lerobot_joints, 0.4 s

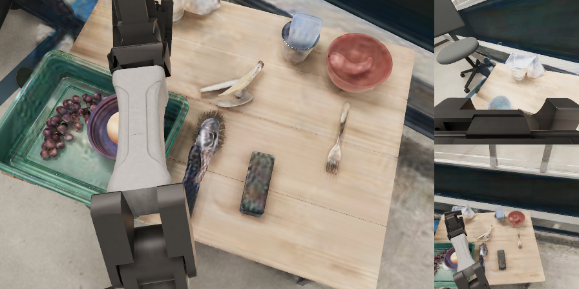R joints 26 132 118 -19 -3 12, 559 291 151, 73 42 -54, 37 -91 -20, 52. Camera 148 1 756, 37 12 -92, 31 -95 0
{"j1.pos": 25.8, "j2.pos": 131.7, "j3.pos": 117.8, "j4.pos": -18.5, "j5.pos": -3.4, "j6.pos": 11.7, "grip.pos": 70}

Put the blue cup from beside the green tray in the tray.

{"j1.pos": 25.6, "j2.pos": 148.1, "j3.pos": 136.4, "j4.pos": -25.4, "j5.pos": -3.6, "j6.pos": 11.6, "grip.pos": 68}
